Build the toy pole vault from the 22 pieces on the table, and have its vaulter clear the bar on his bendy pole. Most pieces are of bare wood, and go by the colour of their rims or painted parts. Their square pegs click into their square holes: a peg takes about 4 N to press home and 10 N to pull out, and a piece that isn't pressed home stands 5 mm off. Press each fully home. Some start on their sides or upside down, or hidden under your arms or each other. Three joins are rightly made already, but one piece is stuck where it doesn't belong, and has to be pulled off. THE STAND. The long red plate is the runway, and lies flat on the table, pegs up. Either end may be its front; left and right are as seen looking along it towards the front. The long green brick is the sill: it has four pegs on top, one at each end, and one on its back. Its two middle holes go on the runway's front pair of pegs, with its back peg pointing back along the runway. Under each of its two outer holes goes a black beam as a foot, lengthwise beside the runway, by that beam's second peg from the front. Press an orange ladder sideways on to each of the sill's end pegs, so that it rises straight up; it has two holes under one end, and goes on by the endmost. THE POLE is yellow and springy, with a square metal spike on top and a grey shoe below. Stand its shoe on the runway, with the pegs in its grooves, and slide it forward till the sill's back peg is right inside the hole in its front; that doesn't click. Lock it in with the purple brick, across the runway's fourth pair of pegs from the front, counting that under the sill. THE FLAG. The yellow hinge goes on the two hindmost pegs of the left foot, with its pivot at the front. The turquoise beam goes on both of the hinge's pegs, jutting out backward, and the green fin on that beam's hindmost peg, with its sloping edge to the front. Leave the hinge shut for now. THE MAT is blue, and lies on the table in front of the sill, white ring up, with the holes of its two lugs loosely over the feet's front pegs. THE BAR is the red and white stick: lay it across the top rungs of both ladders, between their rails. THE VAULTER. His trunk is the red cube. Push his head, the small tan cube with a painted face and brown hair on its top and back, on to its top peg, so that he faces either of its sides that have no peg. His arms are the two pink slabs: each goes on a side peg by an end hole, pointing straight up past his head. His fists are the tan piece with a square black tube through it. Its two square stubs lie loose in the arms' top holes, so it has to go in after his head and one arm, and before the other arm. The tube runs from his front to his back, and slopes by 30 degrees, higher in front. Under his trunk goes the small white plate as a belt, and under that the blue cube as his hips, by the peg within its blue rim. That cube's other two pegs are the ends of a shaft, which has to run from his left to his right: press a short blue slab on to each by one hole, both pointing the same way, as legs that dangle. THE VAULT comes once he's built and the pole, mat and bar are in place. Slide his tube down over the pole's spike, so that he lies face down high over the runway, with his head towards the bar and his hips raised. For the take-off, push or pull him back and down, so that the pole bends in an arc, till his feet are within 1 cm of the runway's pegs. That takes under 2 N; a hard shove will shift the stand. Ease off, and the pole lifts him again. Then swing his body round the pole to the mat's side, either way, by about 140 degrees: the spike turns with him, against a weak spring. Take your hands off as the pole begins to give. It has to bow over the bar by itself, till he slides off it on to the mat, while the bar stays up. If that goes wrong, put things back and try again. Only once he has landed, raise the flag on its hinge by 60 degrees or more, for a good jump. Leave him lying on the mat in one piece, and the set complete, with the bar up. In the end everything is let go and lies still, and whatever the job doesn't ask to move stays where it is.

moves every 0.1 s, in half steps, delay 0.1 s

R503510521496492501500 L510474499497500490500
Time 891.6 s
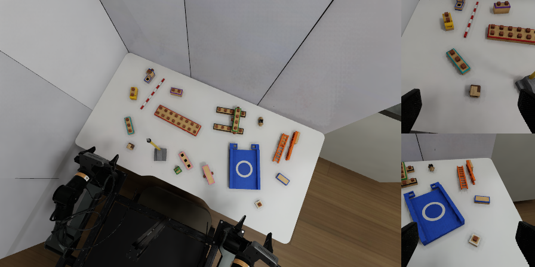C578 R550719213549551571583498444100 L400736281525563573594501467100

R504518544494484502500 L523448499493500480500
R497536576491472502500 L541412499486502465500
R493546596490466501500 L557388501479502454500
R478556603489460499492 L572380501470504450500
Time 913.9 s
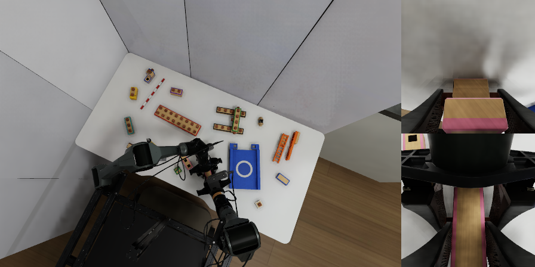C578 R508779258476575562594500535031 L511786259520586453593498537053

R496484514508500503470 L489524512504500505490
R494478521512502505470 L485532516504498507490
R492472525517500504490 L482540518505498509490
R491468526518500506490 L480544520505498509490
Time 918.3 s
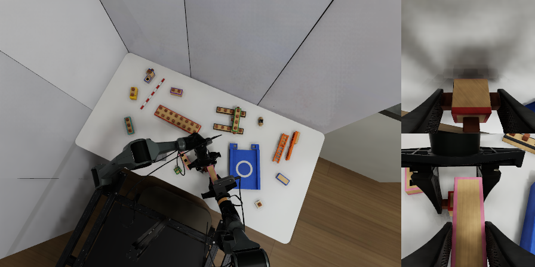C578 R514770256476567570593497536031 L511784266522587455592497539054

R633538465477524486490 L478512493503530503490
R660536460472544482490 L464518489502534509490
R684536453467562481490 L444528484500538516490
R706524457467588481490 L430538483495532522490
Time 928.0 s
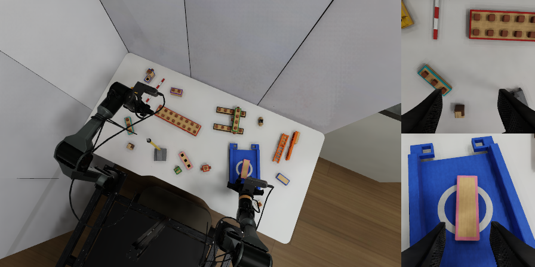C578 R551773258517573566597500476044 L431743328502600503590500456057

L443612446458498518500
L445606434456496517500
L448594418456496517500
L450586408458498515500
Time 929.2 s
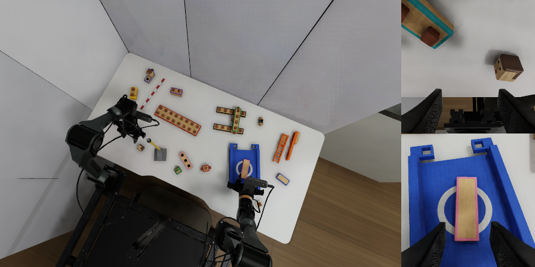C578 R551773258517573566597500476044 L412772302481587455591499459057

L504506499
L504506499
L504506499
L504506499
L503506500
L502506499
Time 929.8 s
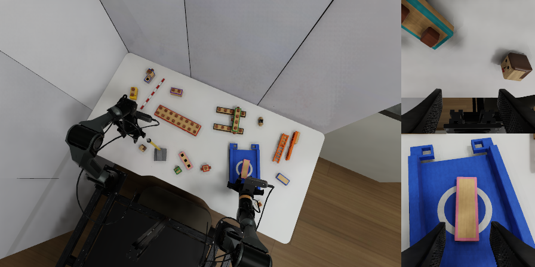C578 R551773258517573566597500476044 L412772302481588456591499459057

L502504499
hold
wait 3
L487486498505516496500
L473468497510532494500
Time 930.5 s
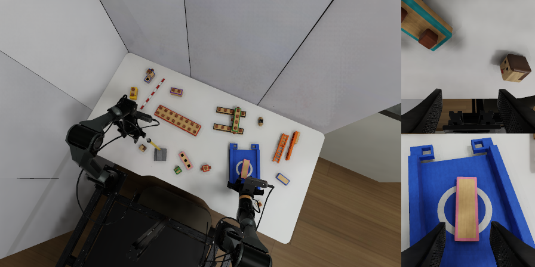C578 R551773258517573566597500476044 L412773302482588456591498458057

L455446497518556493500
L446434499523574496500
L446430499524584498500
L451430498524590500500
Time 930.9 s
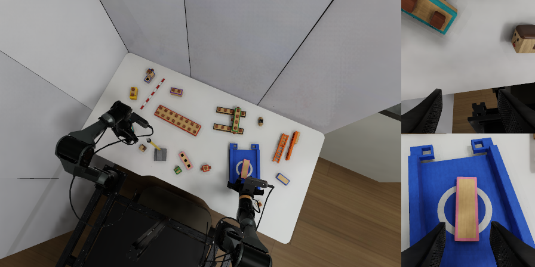C578 R551773258517573566597500476044 L405765300475592469575498434057

L460434500522590505500
L466438500521590506500
L474442501519590507500
L480444501521590509500
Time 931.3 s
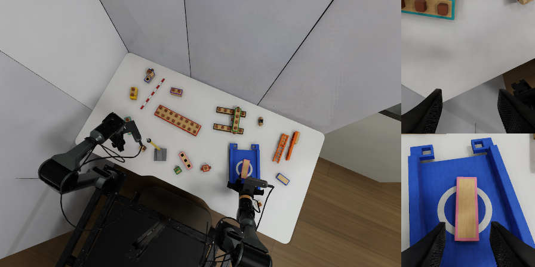C578 R551773258517573566597500476044 L398755299466594496534508406057

L493448504519590510500
L501450504520590511500
L514454504519590510500
L524456503519588510500
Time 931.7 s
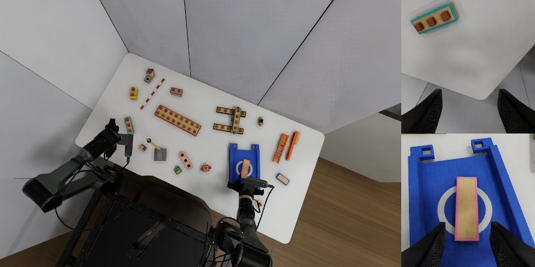C578 R551773258517573566597500476044 L397747299468592523483518403057

L538460501518588508495
L552462500518590508495
L569464491515590505500
L582466485514590504500
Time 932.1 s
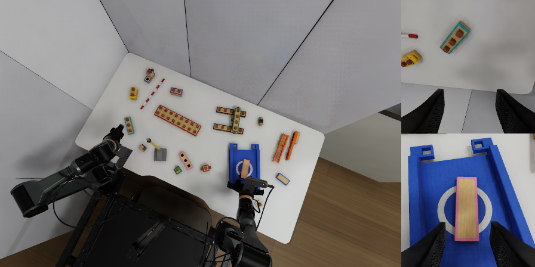C578 R551773258517573566597500476044 L403742299482588544437524426053

L599472468510588499500
L614474455507588496500
L622482440502580496500
L627486430499572496500
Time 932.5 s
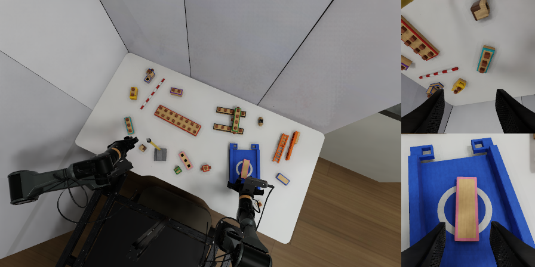C578 R551773258517573566597500476044 L419739294504587550409524467052

L624500417496560498500
L620516410491550502500
L607544416494534508500
L599566425496522511500
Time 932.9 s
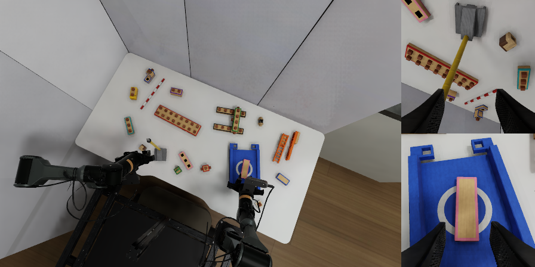C578 R551773258517573566597500476044 L438741282518588543402520500052

L569592470504506517500
L544606512513496521500
L515596545516490518500
L493586562517490517500
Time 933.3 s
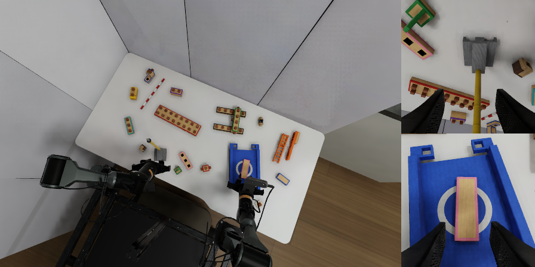C578 R551773258517573566597500476044 L448758277507590544400506504052

L491550548512492508500
L498522525507498502500
L505502509
L505498503
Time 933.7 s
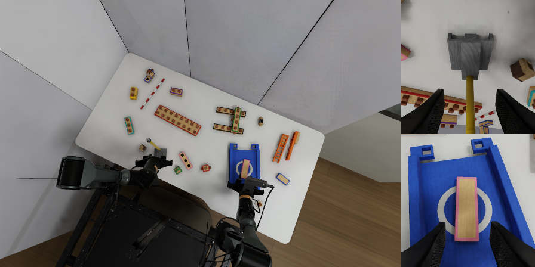C578 R551773258517573566597500476044 L446767283500587549400499501052

L504498505
L504498505
L504498502
L504498502
L503498503
L504498505
L504498505
L504498502
L504498502
L505498503
L504498505
L504498505
L504498502
L504498502
L505498503
L504498505
L504498505
L504498502
L504498502
L504498502
L504498505
L502518514
L501538523
L501550528
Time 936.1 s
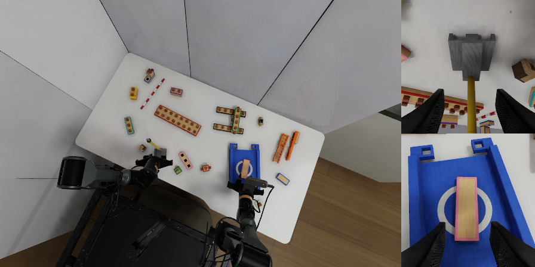C578 R551773258517573566597500476044 L446768284500587549400499501052

L502546527
L504534520
L504526517
L505524515
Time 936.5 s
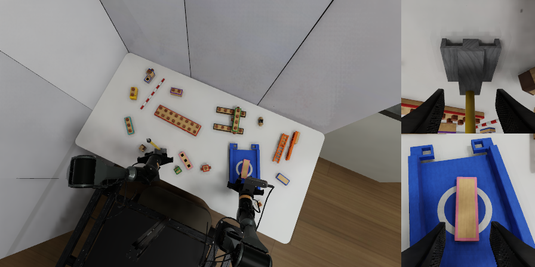C578 R551773258517573566597500476044 L446776288500587549400499501052

L505522515
L503518513
L502510509
L502510509
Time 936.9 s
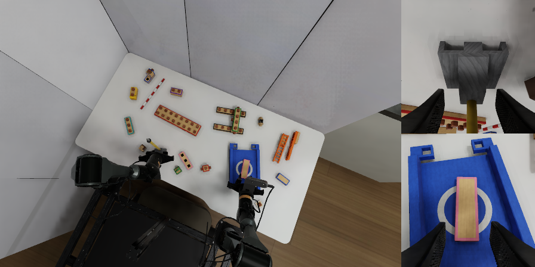C578 R551773258517573566597500476044 L446779290500587549400500501052

L501512510
L501514510
L502512509
L502508506
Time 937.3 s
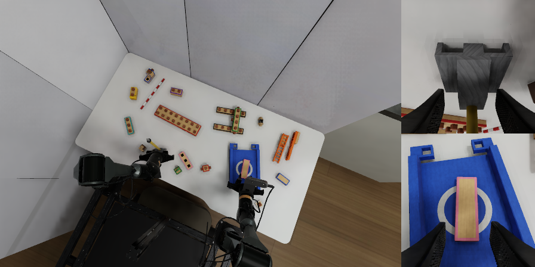C578 R551773258517573566597500476044 L446781291500587549400500501052

L501504504
L501500502502498499460
L501500502502498499460
L500500503501498502463
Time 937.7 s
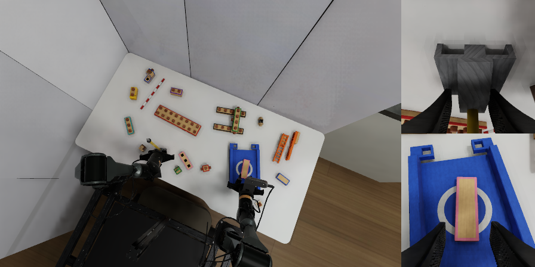C578 R551773258517573566597500476044 L446782292500587549400500501032

L500500503501500502475
L500498503501500502475
L501498502503500500475
hold
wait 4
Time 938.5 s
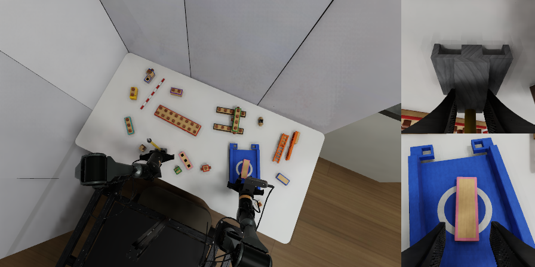C578 R551773258517573566597500476044 L446782292500587550400500500026

hold
hold
hold
hold
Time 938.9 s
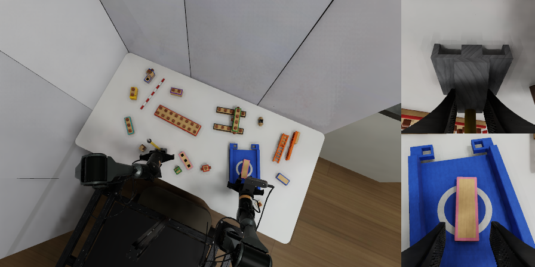C578 R551773258517573566597500476044 L446782292500587550400500500026

L501484502499500498490
L503466500500498497490
L498448507499494496490
L495434512499486493490
L475434535496464493490
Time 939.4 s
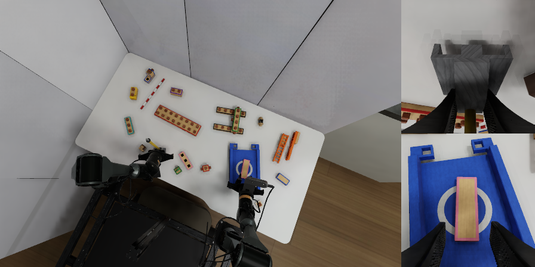C578 R551773258517573566597500476044 L445778292499586550400499499026

L452440555496440493490
L431452564495424494490
L423462564495418494490
L421472558495416491490
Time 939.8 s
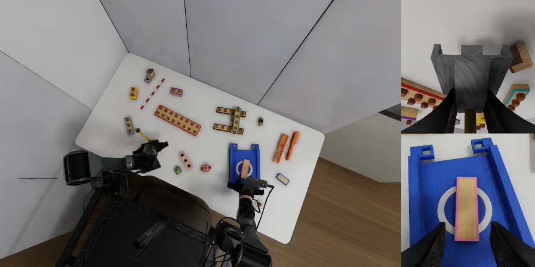C578 R551773258517573566597500476044 L436770301483587546406500466026

L421476552497414490490
L420480545497414490490
L419482541499412490490
L417488532499412490490
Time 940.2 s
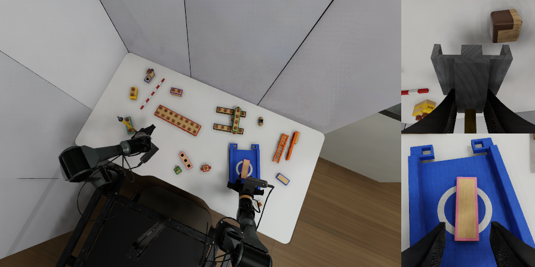C578 R551773258517573566597500476044 L421767309465588532433500426026

L416492528499412493490
L415496521499414493490
L417498516499414493490
L418500509500412494490
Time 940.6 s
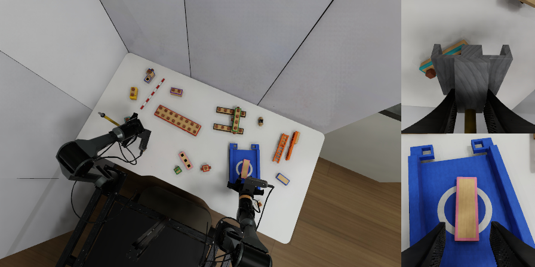C578 R551773258517573566597500476044 L405766312456589511476501403026

L420500505499412496490
L421502500500412497490
L421504497500412497490
L421508491502412499490
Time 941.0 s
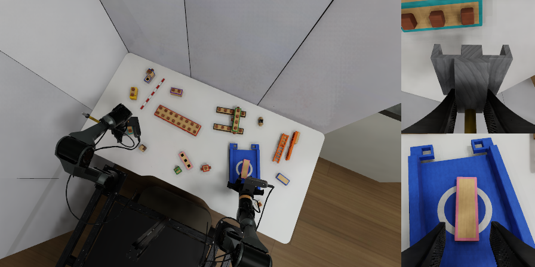C578 R551773258517573566597500476044 L391767312456589487526499403026

L424512489502412499490
L426520485502412499490
L428526483502412499490
L440538483500426500490
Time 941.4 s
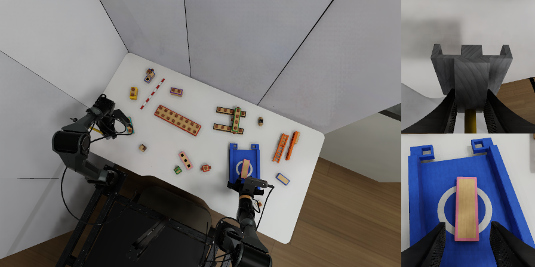C578 R551773258517573566597500476044 L378771309466588466569499428026

L453548485500438500490
L475548495503462500490
L491544508507480499490
L499538514509492498490
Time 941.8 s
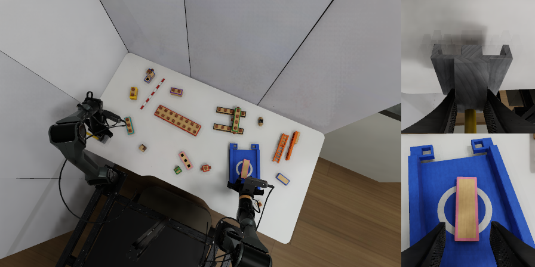C578 R551773258517573566597500476044 L371778304478586454588498453026

L503536513507496499490
L503524510507498499490
L502512506506498498490
L502510506506498498490
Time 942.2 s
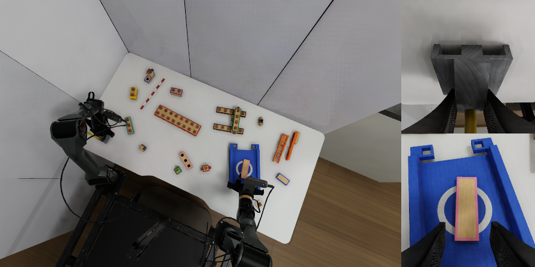C578 R551773258517573566597500476044 L371782305478586454589498455026

L504510507506498498490
L504510507506498498490
L502510506506498498490
L501510507506500498490
L501510507506498498490
L504510507506498498490
L504510507506498498490
L501510507506498498490
L501510507506500498490
L501510507506500498490
L504510507506498498490
L504510507506498498490
L502510506506498498490
L502510506506498498490
L502510506506498498490
L502510506506498498490
L502510509506500498490
L502508506
L501508504504500499515
L502508506504500499515
L501508504504498499512
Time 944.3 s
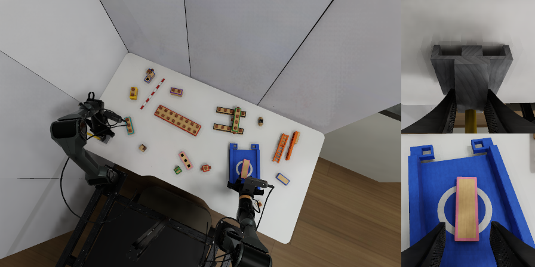C578 R551773258517573566597500476044 L371782306478586455589499454033

L504506502
L505506503
L505506503
L505506503
L505506503
L505506503
L505506503
L505506503
L505506503
L505506503
L505506503
L508488509503498497500
L512470514500498497500
L518440527
L521414540
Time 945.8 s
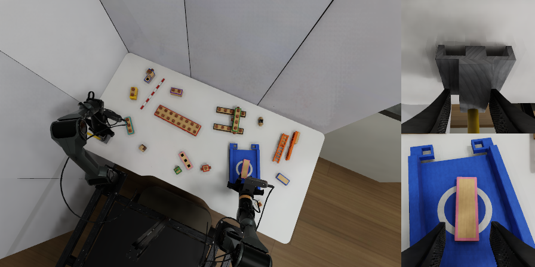C578 R551773258517573566597500476044 L371781306478586454589499455039

L539412567516504497500
L553424586527508495500
L582442586530512492500
L603452577529512491500
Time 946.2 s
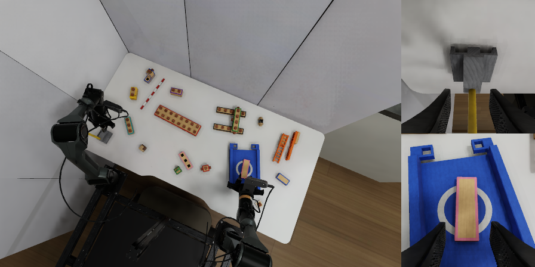C578 R551773258517573566597500476044 L376770317478589461588502453039

L624462555525510489500
L633470538519508489500
L638476516515508490508
L639480502511508488508
